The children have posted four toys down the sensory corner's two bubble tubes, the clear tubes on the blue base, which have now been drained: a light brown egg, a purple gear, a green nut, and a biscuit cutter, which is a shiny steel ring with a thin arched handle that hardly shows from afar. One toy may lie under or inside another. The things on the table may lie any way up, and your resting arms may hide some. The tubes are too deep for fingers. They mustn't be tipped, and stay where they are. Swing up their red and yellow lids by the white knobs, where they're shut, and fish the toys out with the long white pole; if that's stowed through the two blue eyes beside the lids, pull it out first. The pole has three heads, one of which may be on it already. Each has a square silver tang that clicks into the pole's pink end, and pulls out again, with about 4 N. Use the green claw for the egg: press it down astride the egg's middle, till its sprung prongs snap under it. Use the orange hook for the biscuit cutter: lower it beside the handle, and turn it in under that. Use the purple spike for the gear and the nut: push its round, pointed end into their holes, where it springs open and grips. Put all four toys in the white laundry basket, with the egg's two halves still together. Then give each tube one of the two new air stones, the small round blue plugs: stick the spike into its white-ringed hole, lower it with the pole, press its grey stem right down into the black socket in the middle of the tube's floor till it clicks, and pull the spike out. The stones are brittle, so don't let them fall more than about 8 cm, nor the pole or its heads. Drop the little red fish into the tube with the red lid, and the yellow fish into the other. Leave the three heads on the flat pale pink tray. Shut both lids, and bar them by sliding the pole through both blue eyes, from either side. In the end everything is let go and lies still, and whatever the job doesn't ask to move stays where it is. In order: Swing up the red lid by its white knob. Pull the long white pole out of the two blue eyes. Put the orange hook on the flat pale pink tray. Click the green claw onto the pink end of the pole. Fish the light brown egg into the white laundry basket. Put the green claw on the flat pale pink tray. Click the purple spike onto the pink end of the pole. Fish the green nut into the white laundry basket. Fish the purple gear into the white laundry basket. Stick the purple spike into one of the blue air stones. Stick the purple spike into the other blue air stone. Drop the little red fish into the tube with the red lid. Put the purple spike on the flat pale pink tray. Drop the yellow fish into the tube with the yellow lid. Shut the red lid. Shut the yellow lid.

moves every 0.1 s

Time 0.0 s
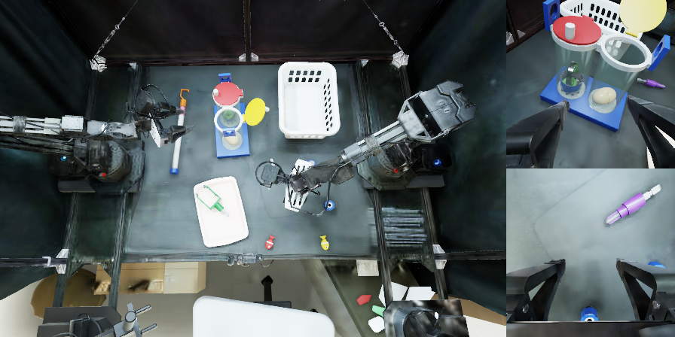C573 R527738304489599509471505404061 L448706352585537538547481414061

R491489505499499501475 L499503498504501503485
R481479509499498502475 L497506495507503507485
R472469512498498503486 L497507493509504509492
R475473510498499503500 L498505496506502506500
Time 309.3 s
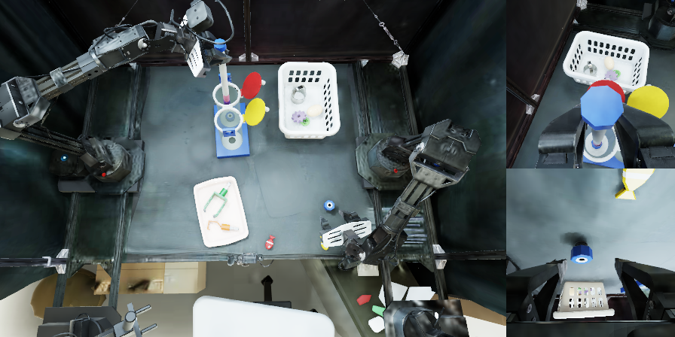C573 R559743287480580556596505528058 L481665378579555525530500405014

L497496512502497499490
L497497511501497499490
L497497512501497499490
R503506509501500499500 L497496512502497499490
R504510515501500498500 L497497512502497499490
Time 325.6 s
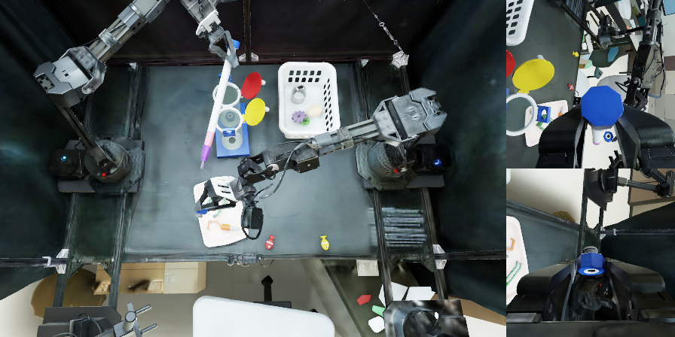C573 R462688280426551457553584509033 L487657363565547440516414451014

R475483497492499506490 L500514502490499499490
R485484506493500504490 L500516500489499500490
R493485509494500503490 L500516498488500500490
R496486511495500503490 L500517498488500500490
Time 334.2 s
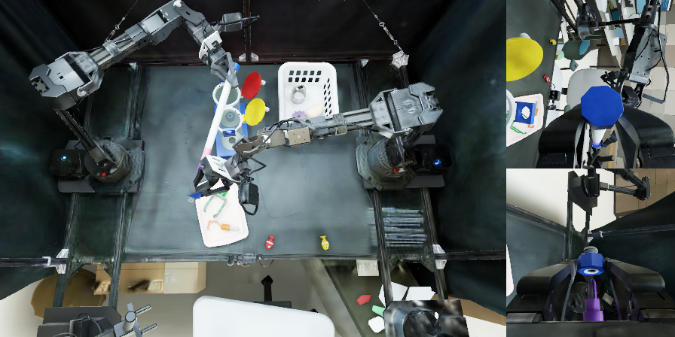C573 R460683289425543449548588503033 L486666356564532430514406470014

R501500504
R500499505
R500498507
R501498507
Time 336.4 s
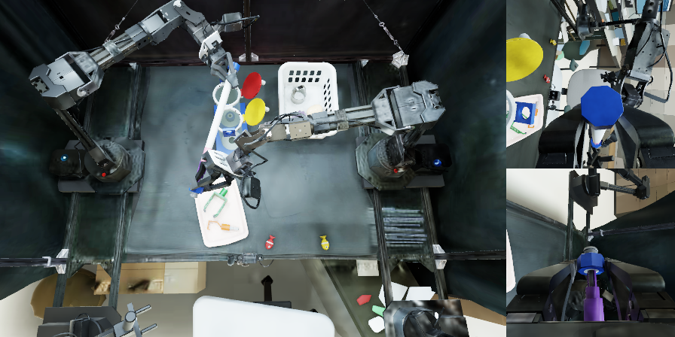C573 R461682292426543448548588503033 L486666356564532430515406470014

R500498516500502501490 L500501495500501501490
R500497519500503501490 L500500494
R499496522501504501490 L500500492500502500490
R498497523501504501490 L499500491500503500490
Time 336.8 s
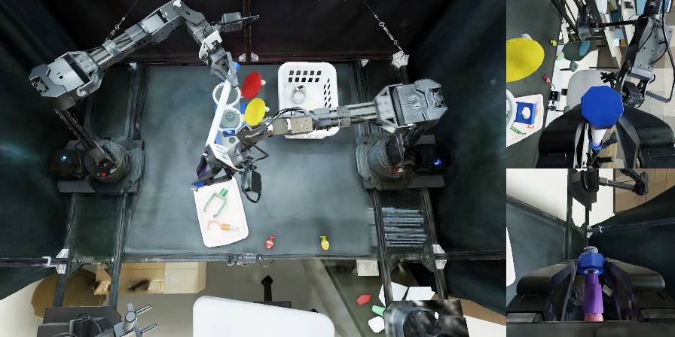C573 R461681296425542449548588503033 L486666356564532430515406470014

R499498520 L500501490500503501490
R499499521 L500500489500503500490
R498499521500503500490 L500500489500503500490
R498498519500504500490 L500500489500503500490
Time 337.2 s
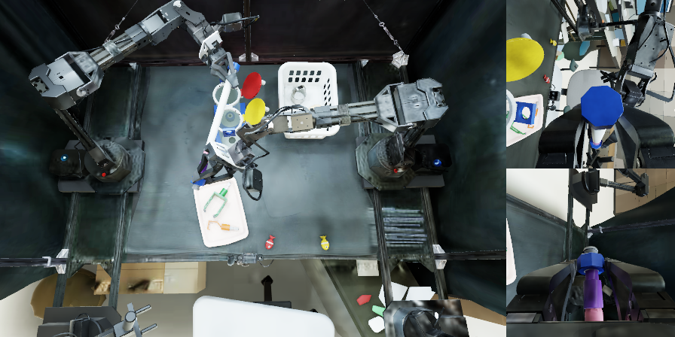C573 R462681296426543448548588504033 L486666356564532430515406470014

R498498516500504500490 L500500494500502500490
R498498511500503500490 L500499498500501500490
R498499509 L500499500500500500490
R498499508 L500499500
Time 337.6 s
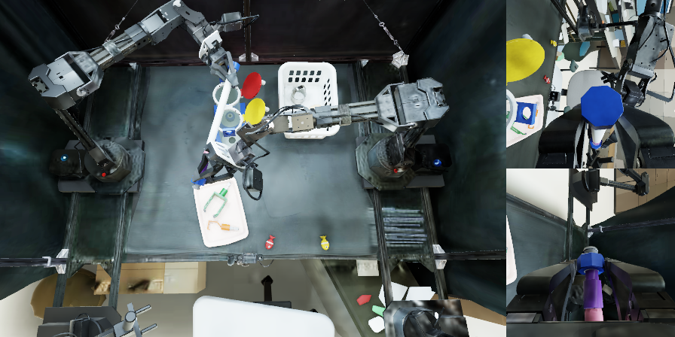C573 R462681297425543449548588503033 L486666356565532431515406470014

R498499505500501500490
R498500503 L500500498
R499500501 L500500498
R499500498499500500490 L500499498
R499499497 L500499498
R499499497 L501499497
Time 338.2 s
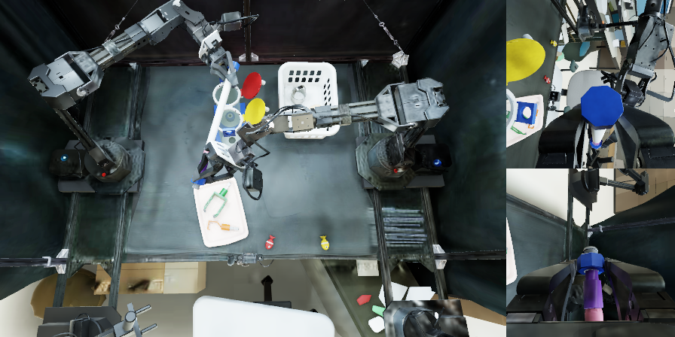C573 R462681297425543449548588503033 L486666357565532431515406471014

R499500497 L501499498
R499500497 L501499498
R499500497 L500499498
L501499498
R499500497 L501499498
hold
hold
L501500498
hold
L500499498
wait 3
R500500500500500500522
R500500500500500500522
R500500500500500500518
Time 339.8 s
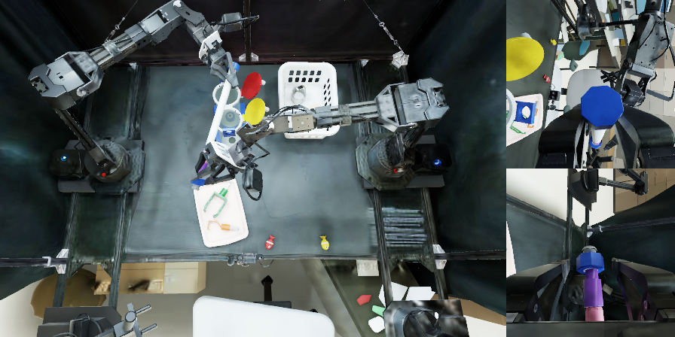C573 R462681297425542449548588503051 L486666356564532430515406471014

hold
hold
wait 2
R512495493
R524491486
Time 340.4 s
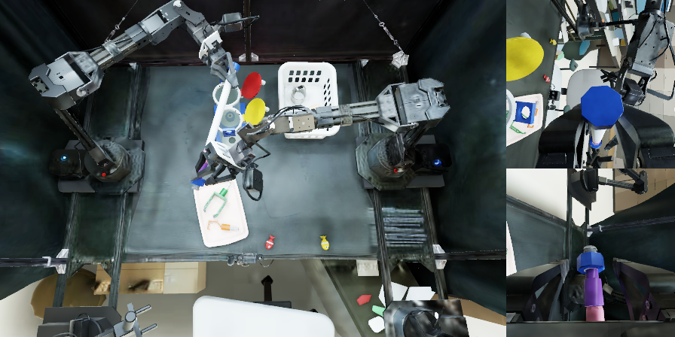C573 R464680296425542450548588501053 L486666356564532430515406470014

R525489485
R529493483501499498500 L499487505507498498490
R533499483501501496500 L498473511514496497490
R529499485501501497500 L498471510514496496490
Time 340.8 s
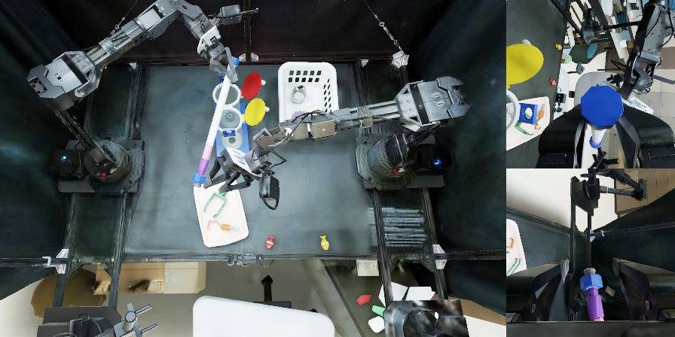C573 R473677290425543450550587500053 L486661357566537434514409462014

R525513486501502493500 L497471511514496496490
R523528488501505488500 L497470512515495496490
R521531489501505487500 L497471512514495497490
R520532488502504487500 L497471512515495496490
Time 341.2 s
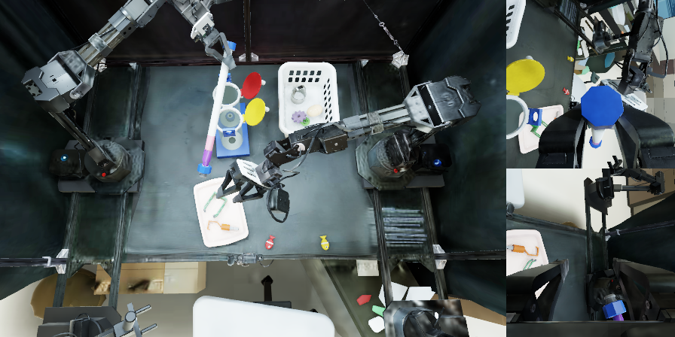C573 R480684286429553453561579495053 L485652361570545444512416447014

R520535489502504487500 L497471512516495496490
R518536491502504487500 L497472510515496496490
R519538490501505486500 L497472510515496496490
R520541490501506484500 L498472510516496496490
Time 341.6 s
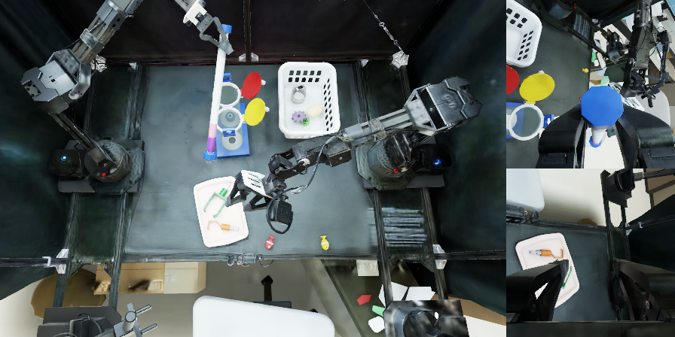C573 R485692282434561457571570490053 L484643364574551455512425435014

R519540490502504485500 L498476509515496496490
R519543489502504485500 L499477508515497496490
R520546490502505483500 L498475509516497497490
R519542491502504485500 L499479509514498497490
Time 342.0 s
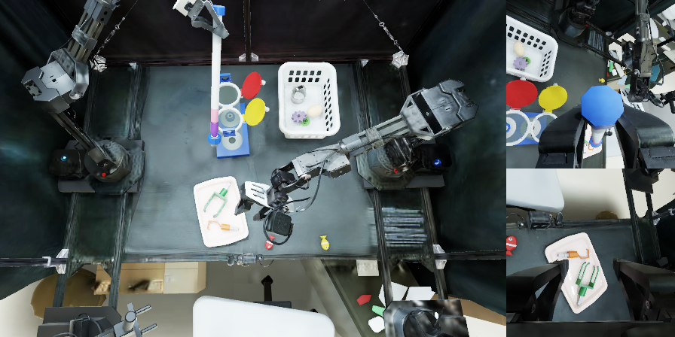C573 R492704278443573461582554482053 L482632367578555470510441420014

R520542490502504485500 L500483508514498497490
R521544491502505483500 L500484506515498497490
R520541491502504485500 L501486505514499498490
R521541490502504484500 L502491501515499498490
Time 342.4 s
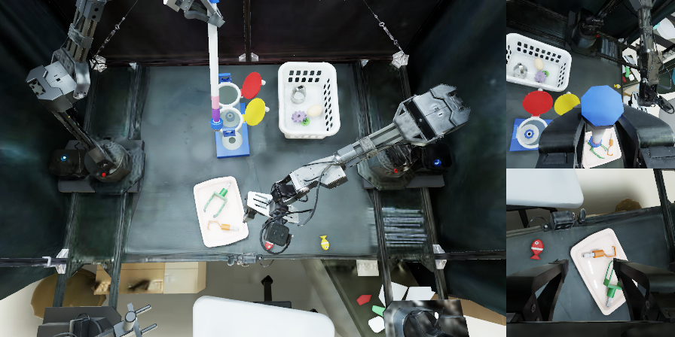C573 R497714274453580464588541476053 L481625368581556480510454412014

R521543491501505483500 L502495497517498498490
R519537492501504485500 L501494495515498498490
R518536490501504485500 L502499489515498498490
R519538487501505484500 L504505486516498498490
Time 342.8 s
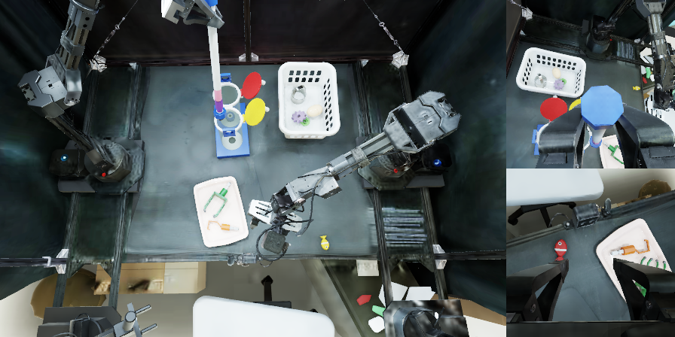C573 R504727270468589467592522468053 L481622365582557493510474404014

R516532488501504486500 L505507487514498499490
R517532488500504486500 L506512482515498499490
R518535488500505485500 L507518480516497500490
R516531490500504487500 L507518479515498500490
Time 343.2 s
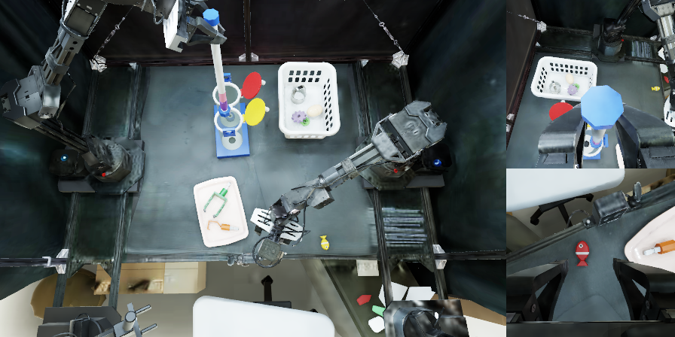C573 R510738266481593468592505461053 L483624356583555504511492401014

R511520494500501492500 L506528485512498500490
R505509498501500497500 L505538491509497500490
R502505501 L504535498506497501490
R502504501 L504538500503498502490
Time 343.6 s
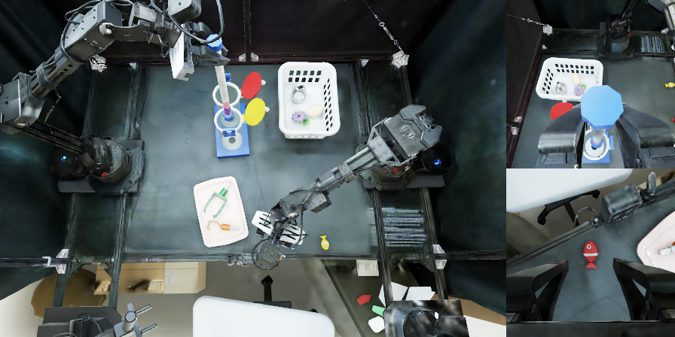C573 R511741265485594468591501459053 L484632352584554510512501401014

R502503500 L504543501
R501504501 L503535503
R501504501 L503536502
R502504501 L502541502
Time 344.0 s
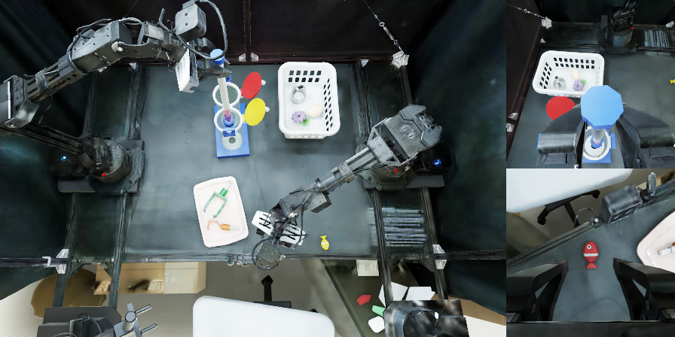C573 R511741265485594468591501459053 L484644352583554511513501401014

R502504501 L503540502
R502504501 L503543502
R501504502 L502545502
R501504502 L502543503
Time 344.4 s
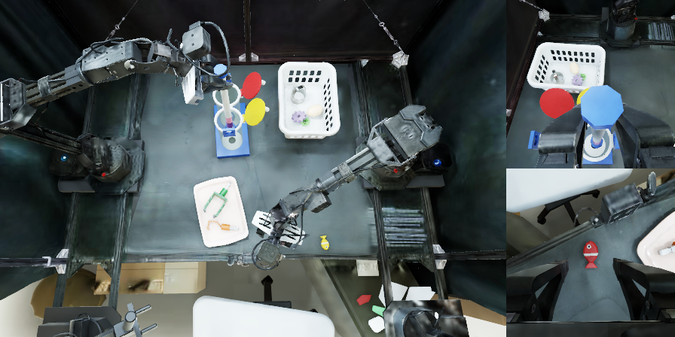C573 R511741265485594469591501459053 L484657352583554511513501401014

R502504501 L502541503
R501503500 L501537503
R501504501 L501533503
R502504500 L501529503
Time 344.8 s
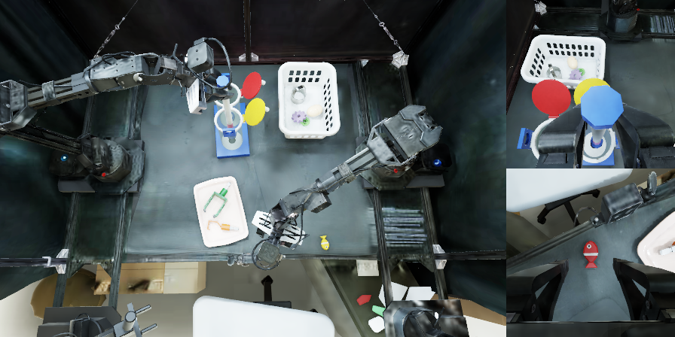C573 R511741265485594469591501459053 L484667352583554511512501401014

R502504500 L500526504
R502504500 L500518504
R501504501 L500516503
R500502500 L500516503
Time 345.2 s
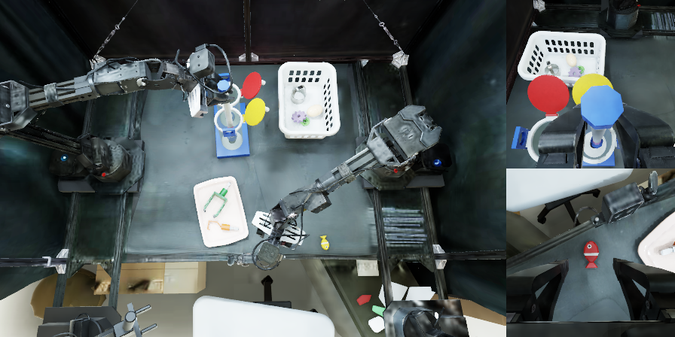C573 R511741265485594469591501459053 L484671352583554511512501401014

R501502501 L501516503
L500514503
L500514503
L500515503
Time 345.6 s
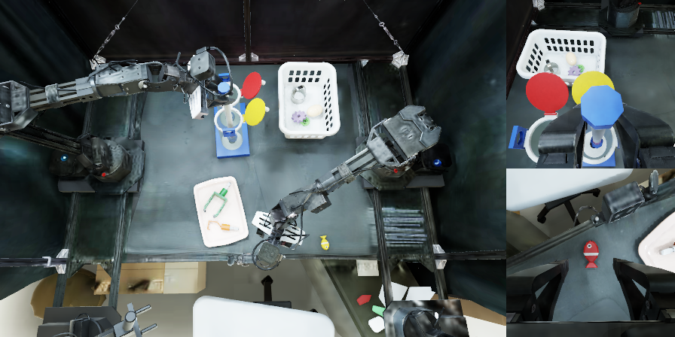C573 R511742265485594469591501459053 L484673352583554511512501401014

L500515503
L500515504
L500513503
L500510504
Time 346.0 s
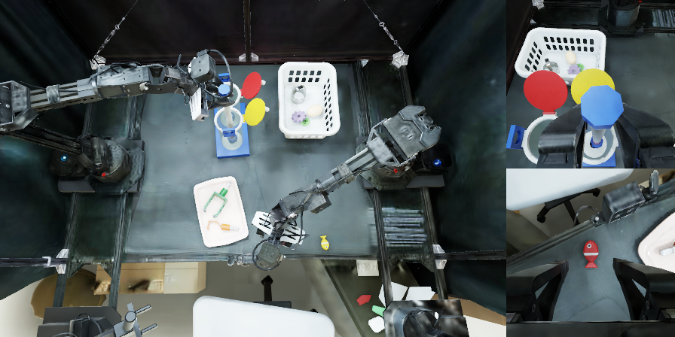C573 R511742265485594469592501460053 L484675352583554511512501401014

L500509504
L500508504
L500509504
L500509504
L500509504
L500507504
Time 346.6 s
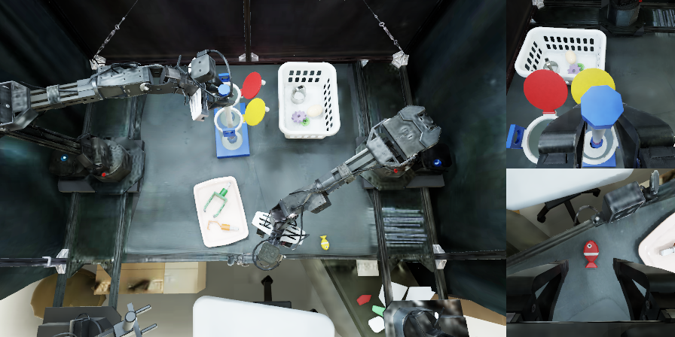C573 R512742265485594469592501460053 L484675352583554511512501401014

L500508504
L500506503
L500507503
L500507503
L500508503
L500506503
L500506503
L500507503
L500506503
L500507503
L500507503
L500507503
L500506503
L500506503
L500507503
L500507503
L500507502
L500507503
L500506503
L500507503
L500506503
L500506503
L500506503
L500505502
L501505502
L501504501
L501504501
L501504501
L501505502
L501504502
L501504502
L500504502
L500507504
L500511505501499501490
L500512505
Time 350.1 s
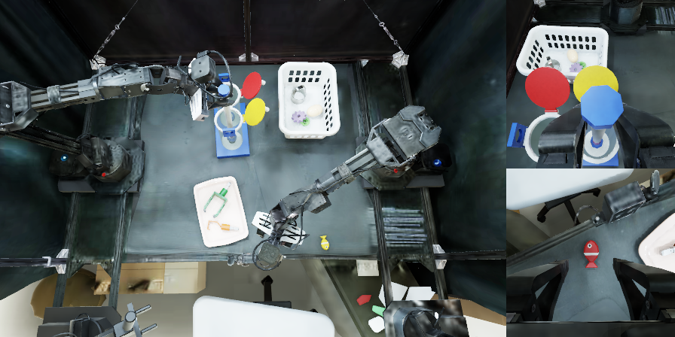C573 R512742265485594469592501460053 L483677353583554512513502401014

L500513503
L501512502
L501512502
L501513501
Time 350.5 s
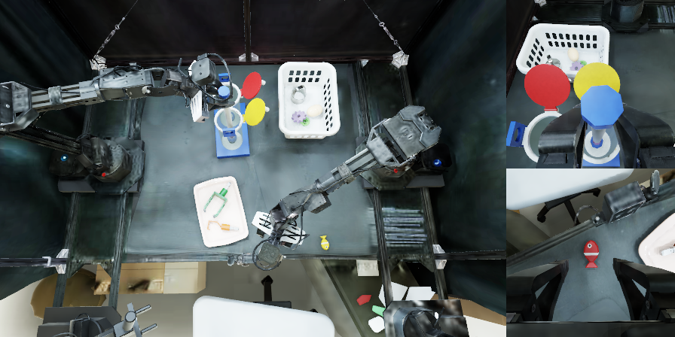C573 R512742265485594469592501460053 L483679353583554512513503401014

L501513501
L501511501
L501509501
L501506501
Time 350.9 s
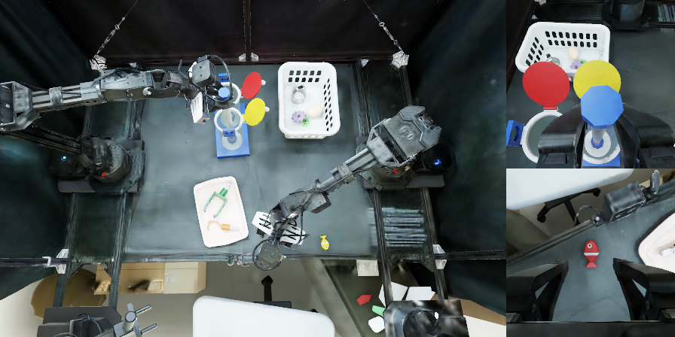C573 R512742265485594469592501460053 L483681353583554512513503401014

L501506501
L501506501
L501506501
L501506501
L501505501
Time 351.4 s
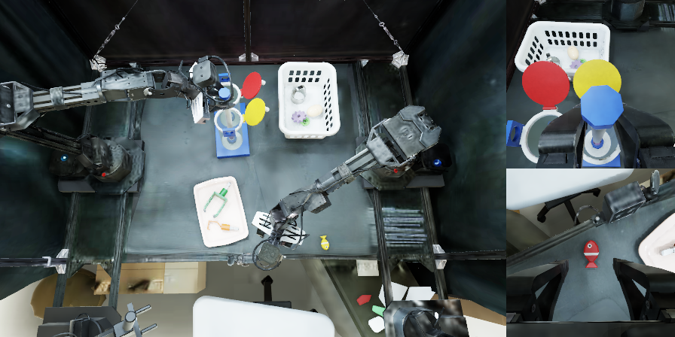C573 R512742265485594469592501460053 L483681353583554512513503401014

L501504501
L500503500
L500502501
L499502500
L499502500
L499503500
hold
L499502500
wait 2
L498505499
L496507498
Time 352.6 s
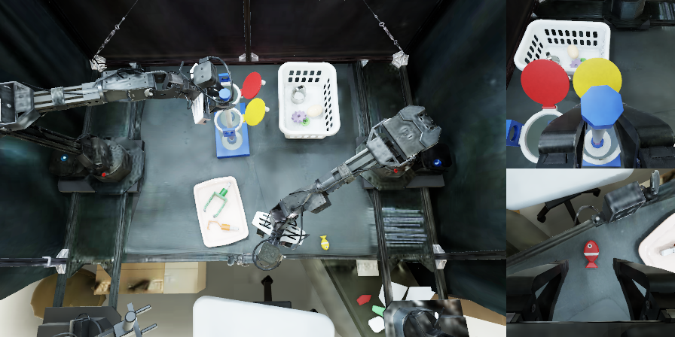C573 R512742265485594469592501460053 L483682353583554513513503401014

L494508497
L493511496
L493513495
L493516495
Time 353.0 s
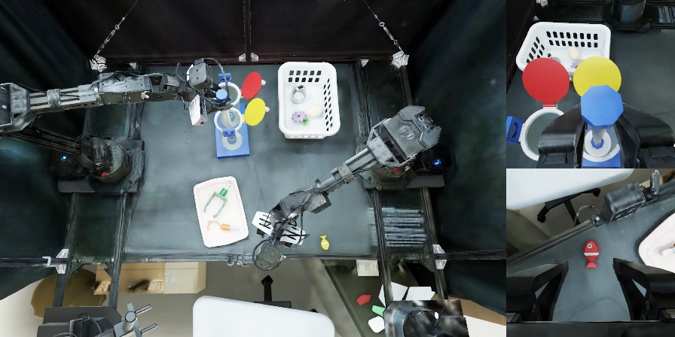C573 R512742265485594469592501460053 L482682353584552514514503401014

L495515496500501503490
L497514496500501503490
L497514497499501504490
L498514497499501504490
